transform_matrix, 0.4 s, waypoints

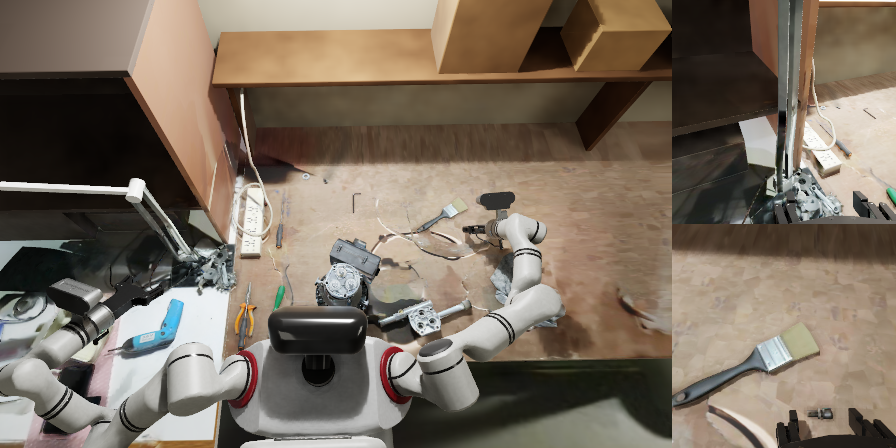R 479 -489 41, 47 4 -88, 11 -99 1, 55. L 234 423 267, 74 -30 -60, -37 -93 1, 63. Camera -101 -35 1204, 46 0 -89, -2 -100 -1
right matrix: 0.877 0.105 0.469 0.479 0.095 -0.994 0.044 -0.489 0.471 0.006 -0.882 0.041; gripper: 0.055
left matrix: 0.557 -0.368 0.744 0.234 -0.211 -0.930 -0.302 0.423 0.803 0.012 -0.595 0.267; gripper: 0.063

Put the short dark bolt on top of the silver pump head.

right matrix: 0.878 0.079 0.471 0.488 0.070 -0.997 0.037 -0.490 0.473 0.000 -0.881 0.031; gripper: 0.048
